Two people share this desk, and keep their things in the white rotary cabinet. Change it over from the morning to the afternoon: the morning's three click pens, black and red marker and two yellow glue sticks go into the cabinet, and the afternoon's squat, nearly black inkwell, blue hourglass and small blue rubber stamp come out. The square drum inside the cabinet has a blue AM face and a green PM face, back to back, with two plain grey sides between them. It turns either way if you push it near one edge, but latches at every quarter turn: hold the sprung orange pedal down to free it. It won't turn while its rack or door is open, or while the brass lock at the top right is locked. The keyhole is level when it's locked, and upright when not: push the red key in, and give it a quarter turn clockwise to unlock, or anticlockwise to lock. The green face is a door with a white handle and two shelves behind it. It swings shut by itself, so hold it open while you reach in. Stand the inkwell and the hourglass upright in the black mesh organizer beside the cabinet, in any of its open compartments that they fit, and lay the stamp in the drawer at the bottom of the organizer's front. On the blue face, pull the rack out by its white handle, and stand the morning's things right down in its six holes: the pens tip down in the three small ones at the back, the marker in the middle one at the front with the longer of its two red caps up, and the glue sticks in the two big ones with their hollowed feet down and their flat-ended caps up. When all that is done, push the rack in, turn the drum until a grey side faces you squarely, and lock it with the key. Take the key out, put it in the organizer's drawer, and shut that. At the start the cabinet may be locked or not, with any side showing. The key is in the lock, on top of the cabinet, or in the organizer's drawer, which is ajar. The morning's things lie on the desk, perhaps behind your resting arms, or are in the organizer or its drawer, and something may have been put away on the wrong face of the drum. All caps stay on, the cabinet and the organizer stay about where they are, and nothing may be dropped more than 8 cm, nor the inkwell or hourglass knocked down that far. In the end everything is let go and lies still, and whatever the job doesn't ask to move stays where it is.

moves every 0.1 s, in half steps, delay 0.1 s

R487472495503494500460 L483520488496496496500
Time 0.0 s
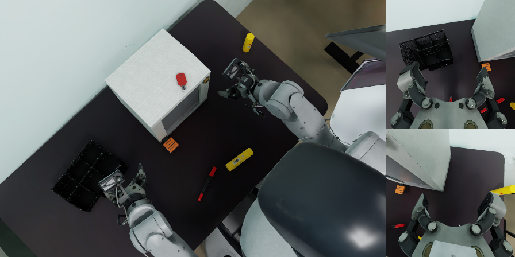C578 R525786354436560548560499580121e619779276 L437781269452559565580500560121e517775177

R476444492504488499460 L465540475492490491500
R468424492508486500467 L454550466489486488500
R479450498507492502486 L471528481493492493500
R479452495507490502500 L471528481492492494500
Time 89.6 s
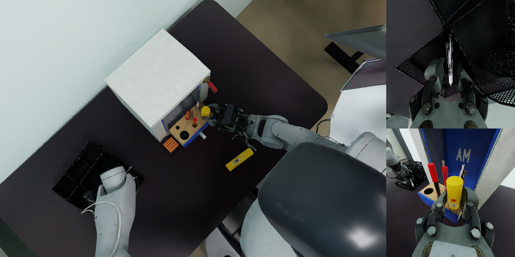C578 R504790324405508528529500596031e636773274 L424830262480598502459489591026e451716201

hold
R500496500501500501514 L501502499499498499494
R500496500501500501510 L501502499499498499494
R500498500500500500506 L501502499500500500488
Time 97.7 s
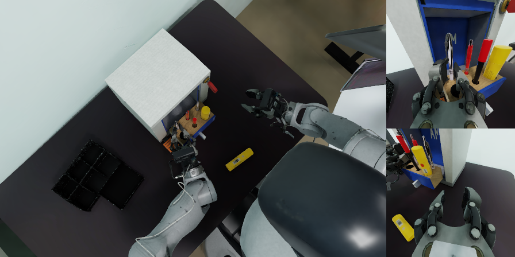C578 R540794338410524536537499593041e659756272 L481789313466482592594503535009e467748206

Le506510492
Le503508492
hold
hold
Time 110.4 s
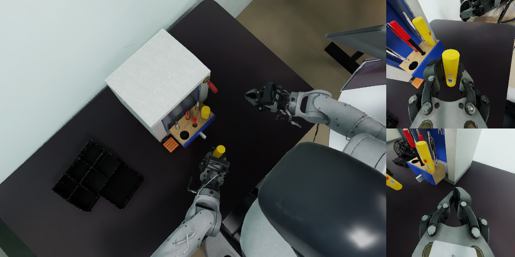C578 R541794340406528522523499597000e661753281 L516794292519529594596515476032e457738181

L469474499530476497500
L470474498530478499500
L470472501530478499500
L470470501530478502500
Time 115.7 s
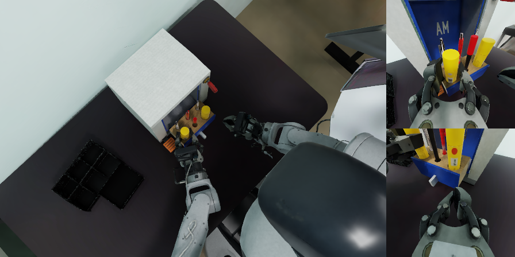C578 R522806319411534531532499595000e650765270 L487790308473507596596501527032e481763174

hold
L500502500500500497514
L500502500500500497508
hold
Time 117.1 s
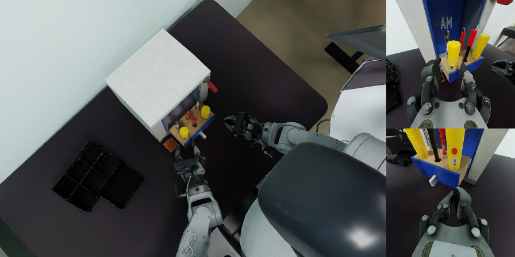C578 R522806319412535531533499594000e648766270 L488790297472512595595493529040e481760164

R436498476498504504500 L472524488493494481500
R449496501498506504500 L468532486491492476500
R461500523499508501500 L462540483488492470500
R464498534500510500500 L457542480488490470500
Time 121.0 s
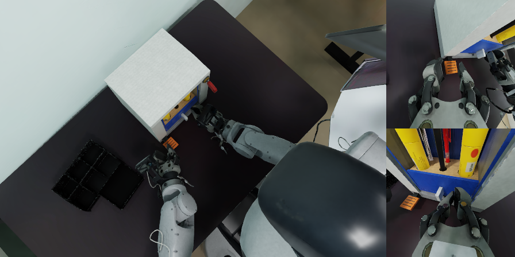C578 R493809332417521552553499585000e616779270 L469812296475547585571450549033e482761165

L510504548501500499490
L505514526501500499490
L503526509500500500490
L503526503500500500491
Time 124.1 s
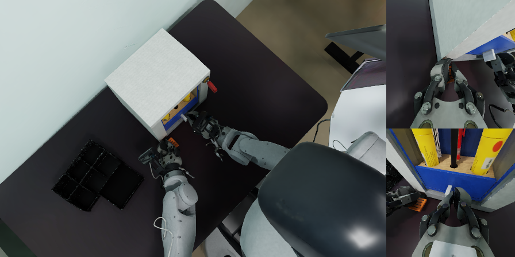C578 R488811326417521552553499585000e613779267 L470821304475546585572449548000e486766175

R468496475
R468496475
R507494493
R548494513
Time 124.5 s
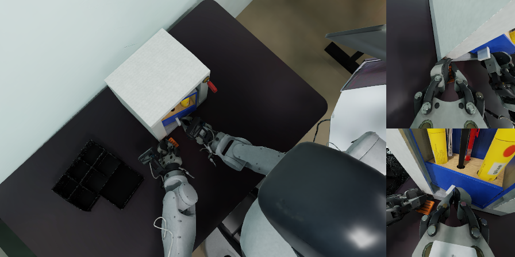C578 R483811321417521552553500585000e610779265 L470821304475546585572449548000e486766175

R576500528501500501500
R549502520
R540484519504500504500
R545462524508500512500
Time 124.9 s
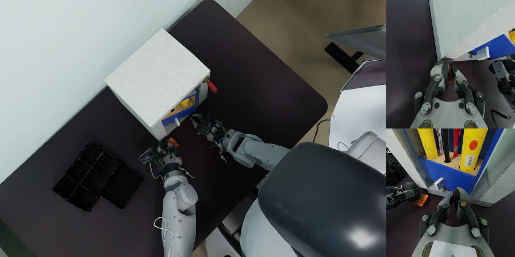C578 R493811324417520552553500585000e617779265 L470821304475546585572449548000e486766175

R557458531508500512500
R540458539508500512500
R523452553510500513500
R510462546508500509500
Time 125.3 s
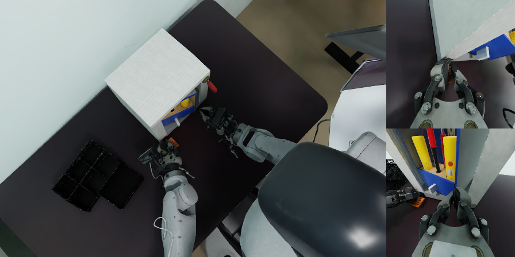C578 R501802331415509552553501585000e625777267 L470821304475546585572449548000e486766175

R486474541506500503500
R464486534
R462492509
R467494479
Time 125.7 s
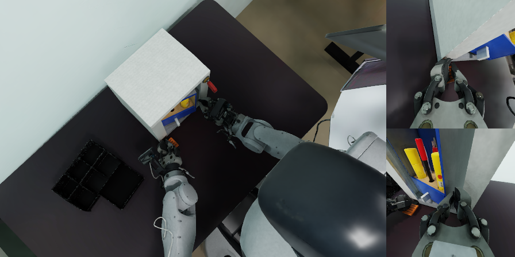C578 R499798337415506553553499585000e623778271 L470821304475546585571449548000e486766175

R473498457
R474498450
R472498450
R467498454
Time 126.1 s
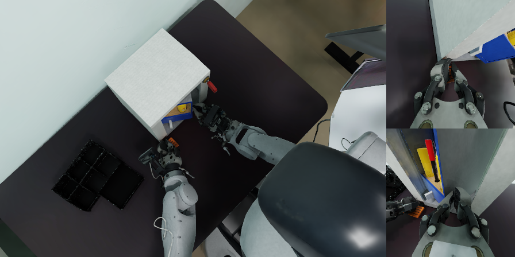C578 R493798331415505553553499585000e619779268 L470821304475546585571449548000e486766175

R461500462
R457498466
R453496473
R450494479
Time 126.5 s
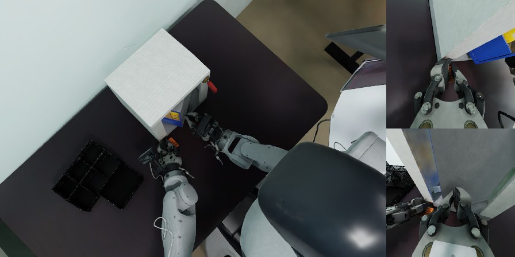C578 R486798323415506553553499585000e614779265 L470821304475546585571449548000e486766175

R449494487
R448494494
R446492501
R448492506
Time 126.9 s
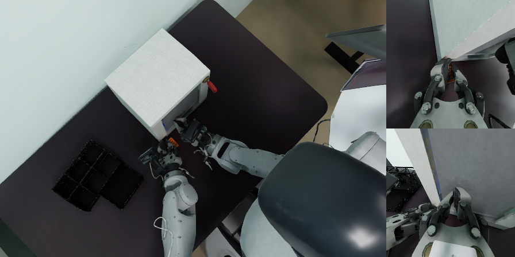C578 R476799318415506552552500586000e606780265 L470821304475546585571449548000e486766174

R498492504 L500484497499500501500
R550492500 L500466494
R574502491 L497452497500500503500
R575506503 L492454486497504511500
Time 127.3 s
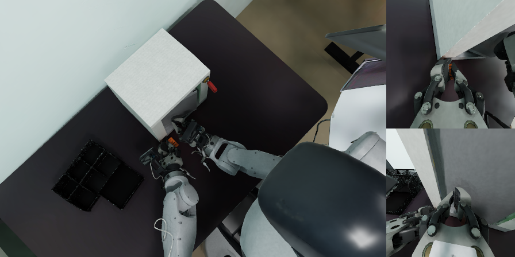C578 R476797318415505552553500585000e605779264 L470820303475548584571450549000e486765173

R573502522 L489456477494508520500
R566502529 L487464474495508521500
R560502534 L491466476495508521500
R561500541 L490470469494508522500
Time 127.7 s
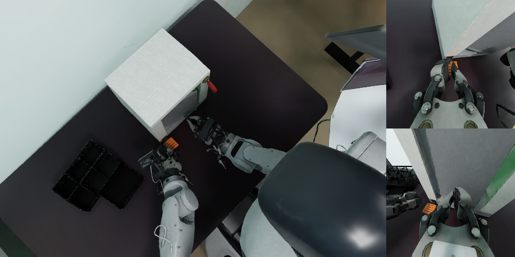C578 R489798320415505553553500585000e617778263 L469814297473550582577460549000e482762168

R562498548 L490470469494510522500
R545500559 L488470461489510527500
R528500570 L487466457488512531500
R514496553 L494470473494510520500
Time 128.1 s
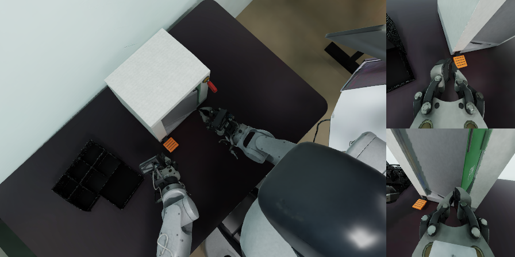C578 R500798330415506552552500585000e625777267 L466811288469553579586481547000e476755162

R489496538 L491472470494508522500e487474474
R464498532 L488466459489512529500e484464468
R460494505 L495476472492508518500
R465494472 L497484494500502506500
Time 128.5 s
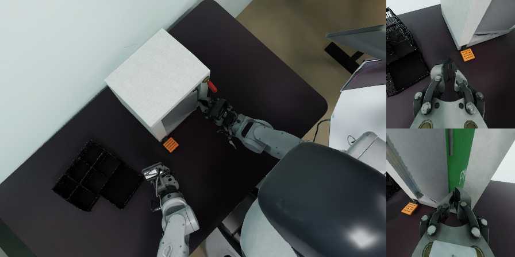C578 R498798337415505553553499585000e622778270 L464807279465554577591499542000e473749156

R467500448 L503488506
R466498441 L501488507
R463498441 L500488506
R459498445 L500490506
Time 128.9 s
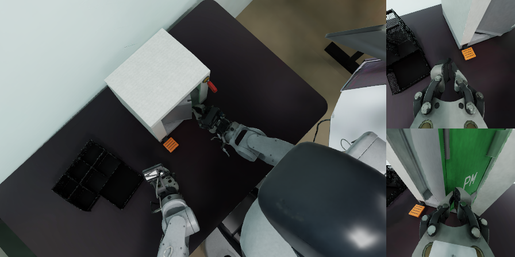C578 R493798329416505554554499584000e618779268 L464806279465554576591500542000e473748156

R453498453 L500490506
R450496459 L500488506
R467496476 L500488508
R469496485 L500488508
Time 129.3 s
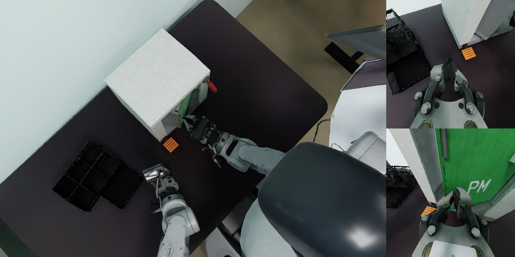C578 R485798320415505553553499585000e612779264 L464806279465554576591500542000e473748156

R468498489 L498488507
R466498491 L498488507
R476496495 L498488507
R482496498 L500488508
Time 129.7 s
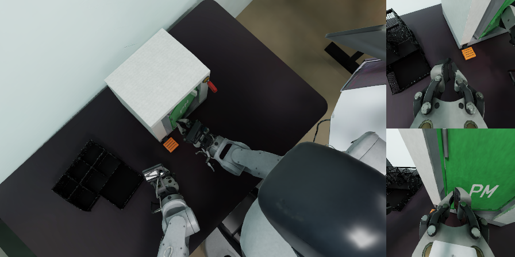C578 R479798317415505552552499585000e608779264 L464806279465554576591500542000e473748156

R482496498 L498488507
R483496500 L500490506
R484496501 L500490506
R484496501 L500490506
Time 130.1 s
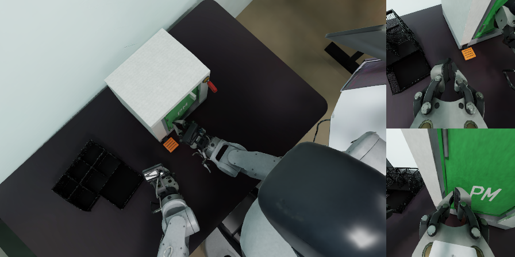C578 R476798316415505552552500585000e605779264 L464806279465554576591500542000e473748156

R484496501 L500490506
R484496501 L498494504
R490498501 L500496503
R496498501
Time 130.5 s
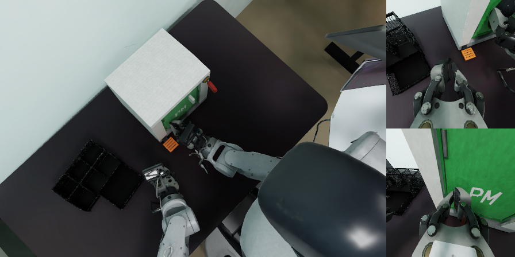C578 R474798316415505553553499585000e603779264 L464805279465553577591500541000e472748156

R497496503
R497496503
R497496503
R497496503
R498496504
R500496503
R499496501
R499496501
R500496503
R500496503
R499496501
R519496488501500501540 L514488523501496501530
R540496473501500501540 L528478547501492501530
R553502463499500499540 L544472563501492499521
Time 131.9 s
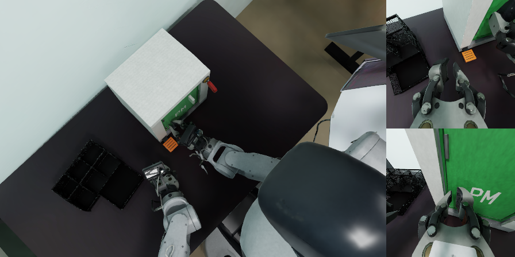C578 R475797315415504553553500585019e605779263 L465804282462553576590501544017e473750159

R558498489497498497537 L541472563501492499505
R562492516499496499524 L541470563503492500500e531550565
R566488534500498497512 L538474560503490500500e541552566
R564490539 L538476558501488499500
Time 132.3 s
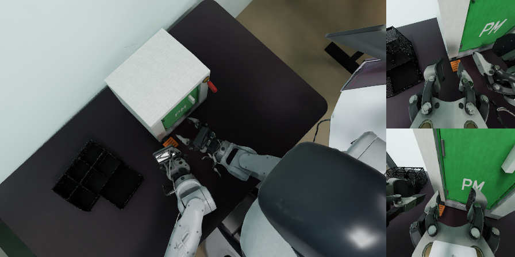C578 R484796312414505551552501586063e614778261 L472798293457552574587502549029e475758170

R564486539500496497500 L537476559501490499500
R563488540 L541472563503492500500e542532576
R564488541502498496500 L538474560500490500500e553534574
R563488540499496496500 L539478559500488497500
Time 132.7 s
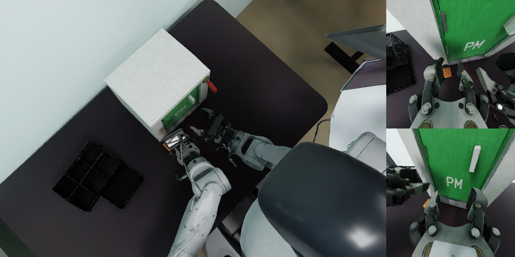C578 R496793320414507550550500587065e626777264 L478792305451550571583501556029e482764185

R563486540 L537474559501490499500
R564486541502496496500 L542474559501492501500
R564488539500496494500 L544476555500490500500e583518567
R563486540 L545478551500488497500e585512563
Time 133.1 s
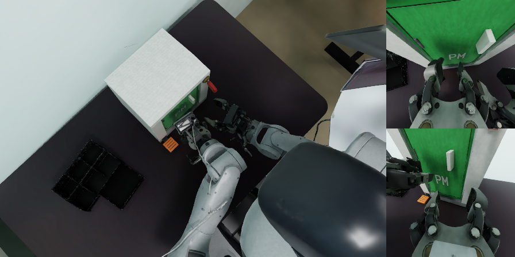C578 R510790329412509547547501588065e637772268 L487786318445550567578501563029e494768202

R563484537500496497500 L547484541500490497500
R563486537500496497500 L547484535501492499500
R557486537502496496500 L542484532500492500500e575498539
R538492522 L531494521499494499500e569502520
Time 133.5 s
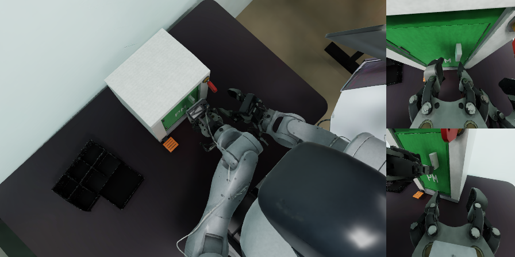C578 R522787336412511545546501589065e647767270 L495781326440548564573501568029e507769213

R531492518 L508506514
R529492516 L493508515
R529490519500498497500 L491502517e538498508
R519494512 L494498514e548500501
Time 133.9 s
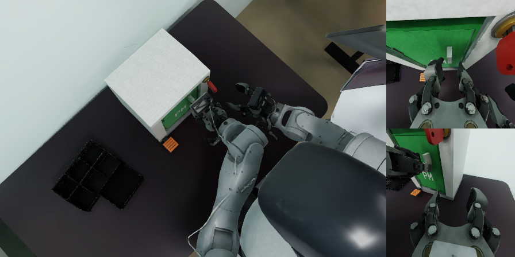C578 R528786340411512544545500589065e651764272 L497780330439549562572501570029e515769216

R515494507 L496508507
R514496506 L491508505
R514496509 L491506508
R513494507 L493502510e517496506
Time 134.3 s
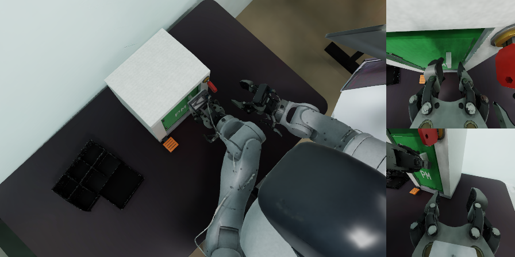C578 R531785342411513544544500590065e654762273 L495780332439549562571501570029e520769217

R513496507 L493502510e520496506
R511494506501498499500 L496506507
R510496505 L494506506
R504496502 L498504504
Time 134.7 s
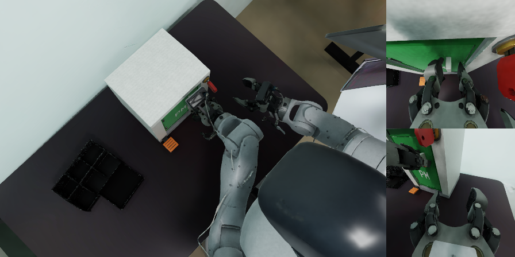C578 R534784344411513544544500590065e655761273 L493780334439549562571501570029e522768218

hold
hold
hold
L503502500499500499470
L500502500499500499470
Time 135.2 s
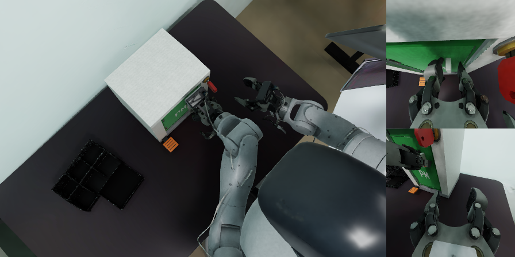C578 R534784344411513544544499590065e655760273 L493780334439550562571501570023e522768219

L501500501500500500482
L504500502500500500489
L504500502500500500489
L504500502500502500489
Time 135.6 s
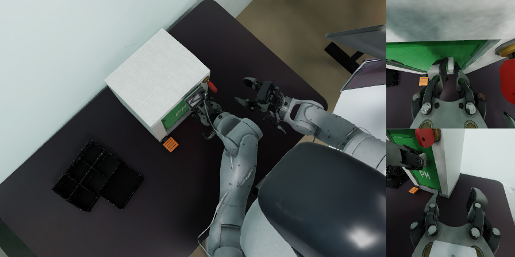C578 R534784344411513543544499590065e655760273 L493780334439550561571500571011e522768218

L512500489500518500490
L522500477500532500490
L526500467500538500490
L525500465500538500490
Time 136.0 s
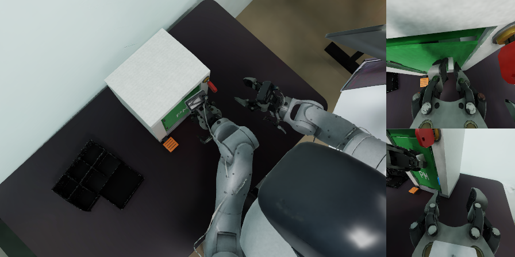C578 R534784344411513543544499590065e655760273 L495780331448550569580500560011e518771212

L521500464501536501490
L519500462501536501490
L515500461500538500490
L511500459500538500490
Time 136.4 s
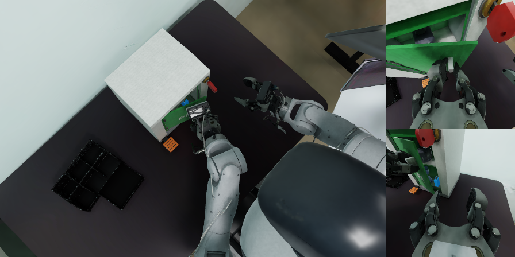C578 R534784344411513543544499590065e655760273 L499780324469550581593500536011e510774199

L508500459500536500490
L505500459500536500490
L501500458500536500490
L498500458500536503490
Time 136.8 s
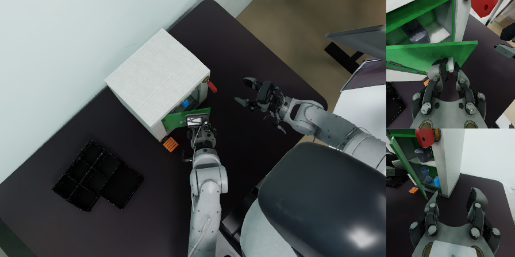C578 R534784344411513543544499590065e655760273 L501780316492550586600500509011e500773187

L494500459500536503490
L493500460500536500490
R476496484499504501500 L490502466500530500490
R451492469500510503500 L489502471500524503490
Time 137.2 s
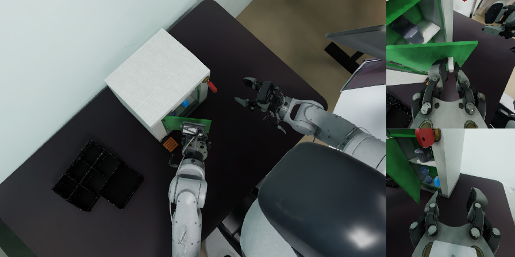C578 R534784344411513543544499590065e655760273 L501780309513550586599500486011e492769179

R435484457501514507500 L489502474500524503490
R457486472500508506500 L492502486499514501490
R457488472500508506500 L489500486500514500490
R447488470503512503500 L491500479500520500490
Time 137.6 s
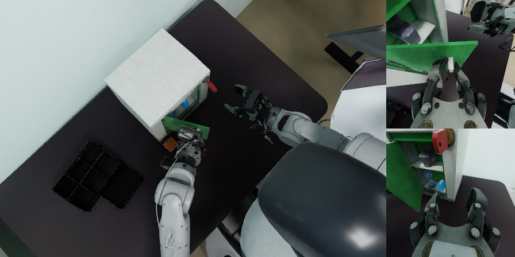C578 R525783338415512551551499586065e648766269 L499780304527550583595500469011e486766175

R433486456500512506500 L486500477499522501490
R458488473500508506500 L490502487499514501490
R457490472500508506500 L488502487501514501490
R447490470501514504500 L488500481501522501490
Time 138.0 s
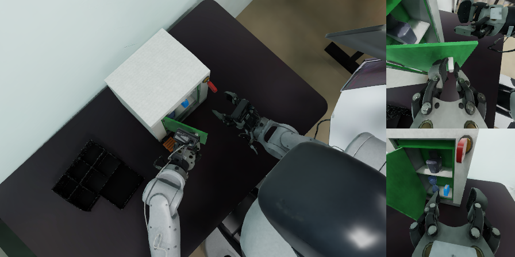C578 R515781332419509557557498582065e639771265 L498780301537550578590500457011e481763174

R432488457498512507500 L484500477499524501490
R455490473498508504500 L488502487499512501490
R461492476500508503500 L483500485500518500490
R461490476501510504500 L482500478500528500490
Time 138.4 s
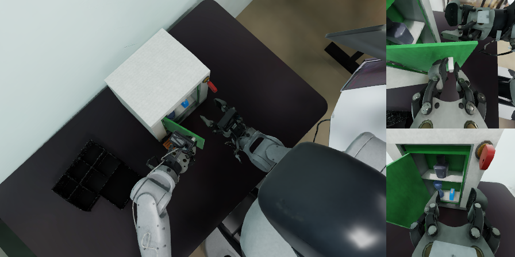C578 R506779326423507564564499577065e629775260 L495780297548550572583500445011e476759174

R462492475498504504500 L482500484500520503490
R469492482500504503500 L485502487500518503490e460466507
R472494485501506501500 L483500485500522500490e456460512
R472494482500506503500 L481502485499520501490
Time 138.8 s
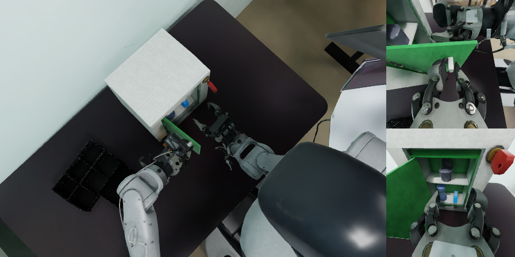C578 R500778322426506567567499574065e623776257 L492780294559549564573500432012e470754176

R479494487 L486502491499514501490
R487496493 L487500493499512501490e442424505
R496498498 L485502490500514503490
L482502490500514503490
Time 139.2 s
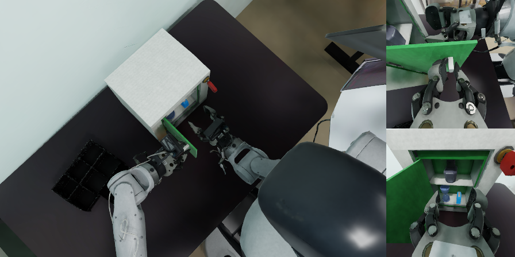C578 R497778320427505569569500573065e619777255 L491780292566549557566499425012e462745178

L483502491500514503490
L483502491498514504490
L485502493498510504490
L489500497
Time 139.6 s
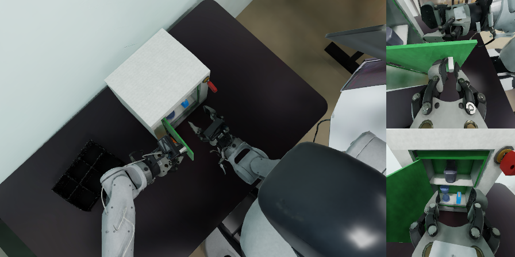C578 R497778320428505569569500573065e619777255 L488780290572549550557500418012e453728183

L494502500
hold
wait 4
R473496512503504503500
R446494524506506506500
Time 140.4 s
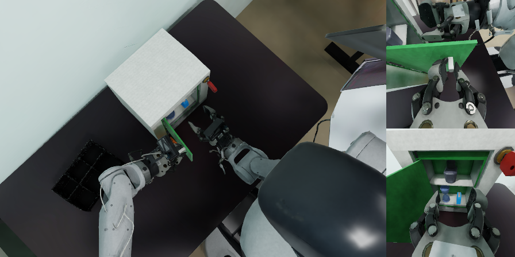C578 R496777320428504569569500572065e617777256 L487780289572549549556500417012e452725184

R431490529504506507500
R440492538501504504500
R452494543
R471496533
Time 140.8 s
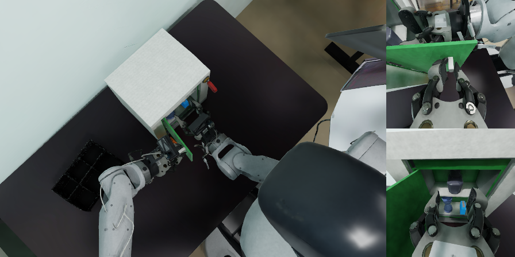C578 R486776325430501571571500570065e606778258 L487780289572549549556500417012e452725184

R477500528
R477502525
R478500523
R482500519
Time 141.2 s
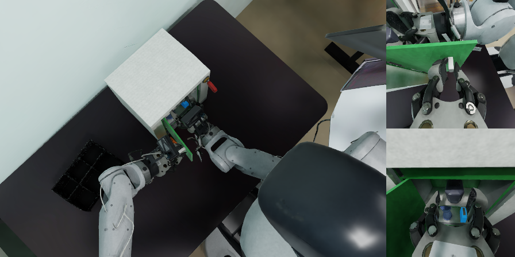C578 R480776332430500572572500570065e599779262 L487780289572549549556500417012e452725184

R490500512
R491502511
R491502511e494502520
R490502512e494502522
